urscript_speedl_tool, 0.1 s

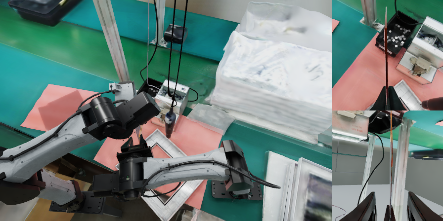R -97 600 254, -9 42 90, -98 12 -16, 33. L -116 548 343, -5 69 72, 98 -9 15, 2. Camera 858, 0 85 52, 100 0 0

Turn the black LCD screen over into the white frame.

speedl(in_tool([-0.018, 0.007, 0.084, -0.03, 0.00, 0.03]), a=5) # right
rq_move(174) # right
speedl(in_tool([-0.025, -0.006, -0.006, 0.03, -0.12, 0.12]), a=5) # left
rq_move(255) # left
